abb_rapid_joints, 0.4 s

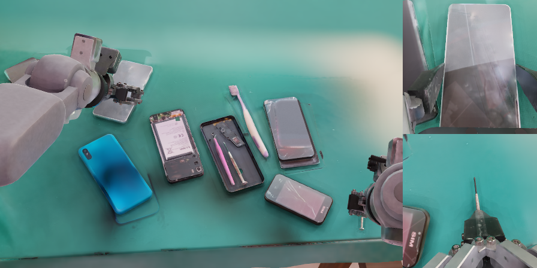R joints 40 31 -88 111 146 -11 63, 508 -270 10, 39 -11 -91, -26 -97 1, 3. L joints -32 -69 95 -47 -113 25 2, 812 176 12, 60 -22 -77, -35 -94 0, 76. Camera 103 45 853, 57 -3 -82, -5 -100 0
T_ROB_R: MoveAbsJ [39.7,30.5,-87.5,111.4,146.3,-10.9,62.9], vmax, fine, tool0;
T_ROB_R: g_MoveTo 2.9;
T_ROB_L: MoveAbsJ [-32.1,-69.0,95.4,-47.0,-113.1,25.0,2.1], vmax, fine, tool0;
T_ROB_L: g_MoveTo 75.6;

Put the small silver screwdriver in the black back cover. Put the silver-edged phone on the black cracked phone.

T_ROB_R: MoveAbsJ [41.0,32.2,-84.7,111.2,148.9,-11.4,65.7], vmax, fine, tool0;
T_ROB_R: g_MoveTo 0.0;
T_ROB_L: MoveAbsJ [-35.7,-68.0,98.0,-48.2,-115.1,25.8,3.4], vmax, fine, tool0;
T_ROB_L: g_MoveTo 62.7;
